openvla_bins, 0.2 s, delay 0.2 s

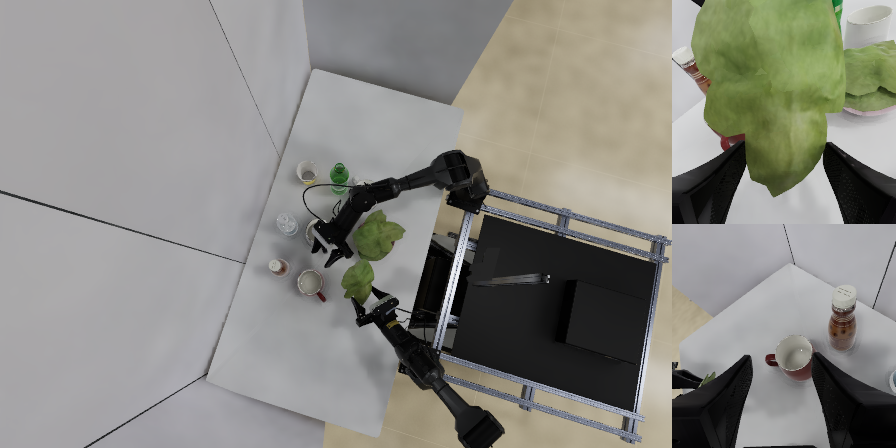R -41 95 1133, -50 76 41, -62 -65 45, 54. L 87 222 1203, -52 -55 65, 85 -38 37, 68. Camera 1351, -1 -18 -98

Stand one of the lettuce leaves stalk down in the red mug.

128 128 128 128 128 128 140 107 127 118 153 127 119 170
